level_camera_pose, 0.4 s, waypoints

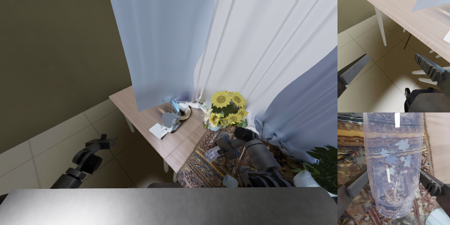R 343 830 337, -41 91 7, -53 -30 80, 68. L -426 757 410, 0 70 72, 100 -2 3, 78. Base. Camera 870, 0 75 66, 100 0 0
R586708334459591507447470580068 L393689352500570572600498503078 B500500500

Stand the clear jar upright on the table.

R586702334459591507448470580027 L393689352500570572600498503077
